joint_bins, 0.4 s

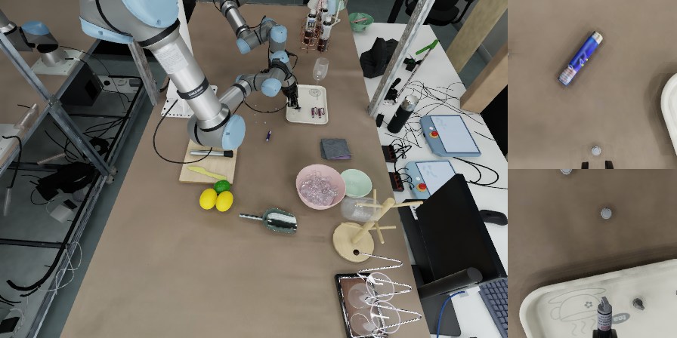R joints 32 -45 76 -71 93 -99, 575 -60 53, 38 8 -92, 19 97 16, 12. L joints -32 -131 -86 -94 -113 -135, 453 113 43, 0 0 -100, 93 -36 -1, 18. Camera 417 -1132 1011, -3 57 -82, 100 6 0

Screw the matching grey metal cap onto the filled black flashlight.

130 133 126 116 128 110 1 128 128 128 128 128 128 52
